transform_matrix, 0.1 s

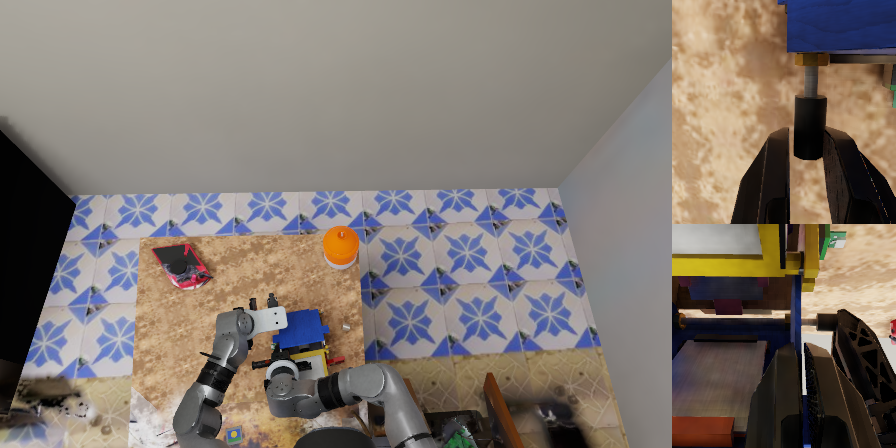R 287 112 93, 71 11 -70, -16 99 -1, 3. L 348 159 59, 26 -22 -94, -96 -17 -22, 13. Camera 73 13 1146, 44 -3 -90, -3 -100 2
right matrix: -0.690 -0.162 0.706 0.287 -0.118 0.987 0.111 0.112 -0.714 -0.007 -0.700 0.093; gripper: 0.003
left matrix: 0.108 -0.960 0.257 0.348 -0.960 -0.168 -0.224 0.159 0.258 -0.223 -0.940 0.059; gripper: 0.013

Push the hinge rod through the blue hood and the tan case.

right matrix: -0.690 -0.167 0.704 0.287 -0.121 0.986 0.115 0.111 -0.713 -0.005 -0.701 0.093; gripper: 0.000
left matrix: 0.106 -0.960 0.257 0.350 -0.960 -0.166 -0.224 0.152 0.258 -0.223 -0.940 0.059; gripper: 0.000
